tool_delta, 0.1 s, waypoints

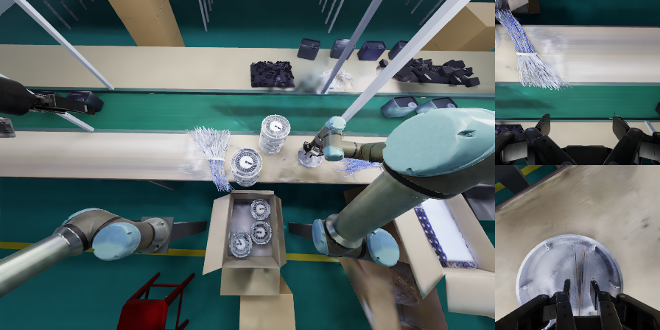R 405 825 392, 0 100 -1, -85 0 53, 31. L -510 335 303, 1 88 48, -100 0 2, 88. Camera 869, 0 93 36, 100 0 0

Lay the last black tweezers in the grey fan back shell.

R475482475499499499499 L500500500
